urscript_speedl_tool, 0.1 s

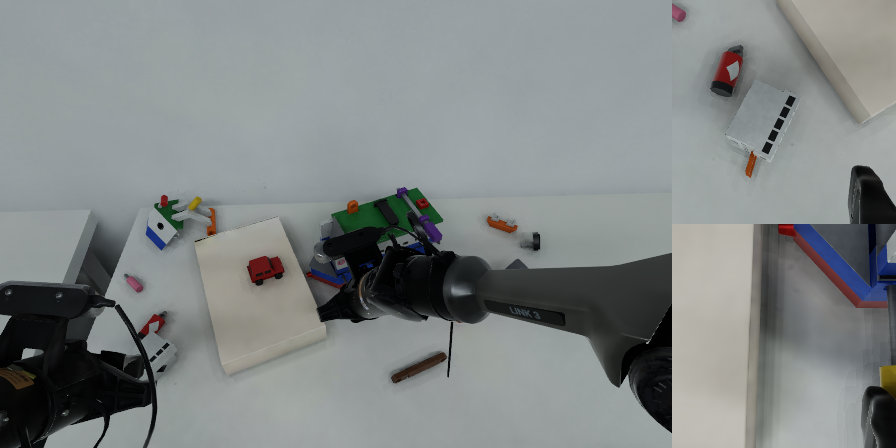R 18 546 351, -19 87 46, 92 0 38, 12. L -229 409 188, 9 79 61, 99 -1 -13, 14. Camera 585, -2 73 68, 100 3 0

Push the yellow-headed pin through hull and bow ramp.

speedl(in_tool([0.021, -0.002, 0.010, -0.05, -0.12, -0.03]), a=5) # right
rq_move(255) # right
speedl(in_tool([0.000, 0.000, 0.000, 0.00, 0.00, 0.00]), a=5) # left
rq_move(216) # left
